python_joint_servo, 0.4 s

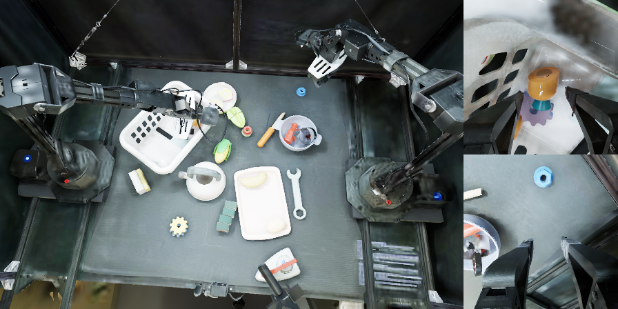R joints -60 6 14 1 69 -16, 316 -278 130, 1 0 -100, 73 -68 1, 31. L joints 25 10 31 15 33 18, 193 133 32, 23 -19 -95, -97 7 -25, 46. Camera -249 -24 942, 34 2 -94, 6 -100 0
right.servo_j([-1.049, 0.108, 0.236, 0.011, 1.213, -0.279])
right.gripper.move(0.031)
left.servo_j([0.435, 0.179, 0.549, 0.264, 0.583, 0.316])
left.gripper.move(0.046)

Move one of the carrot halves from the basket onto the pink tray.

right.gripper.move(0.032)
left.servo_j([0.442, 0.184, 0.548, 0.263, 0.579, 0.320])
left.gripper.move(0.004)
